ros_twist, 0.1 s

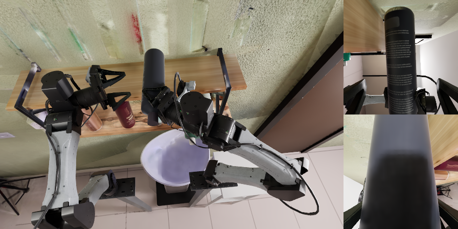R 184 2 413, 69 71 -16, -1 -22 -98, 70. L 238 87 418, 35 -94 -4, -1 -5 100, 97. Camera -159 -43 884, 51 -3 -86, -9 -100 -2

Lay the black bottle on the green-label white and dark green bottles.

right_twist: {linear: {x: -0.148, y: -0.082, z: -0.084}, angular: {x: -0.59, y: -0.44, z: 0.62}}
right_gripper: {position: 0.030}
left_twist: {linear: {x: -0.100, y: 0.022, z: 0.129}, angular: {x: 0.04, y: -0.54, z: 0.27}}
left_gripper: {position: 0.098}
